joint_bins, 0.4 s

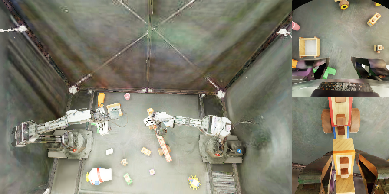R joints -16 15 5 -14 61 -123, 168 -47 108, 24 7 -97, -38 92 -3, 31. L joints 18 -31 32 0 71 2, 84 227 229, 10 -29 -95, -96 -29 -2, 51. Camera -219 11 1244, 44 0 -90, 3 -100 2

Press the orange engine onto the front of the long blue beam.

129 128 133 127 123 131 0 128 128 128 128 128 128 255
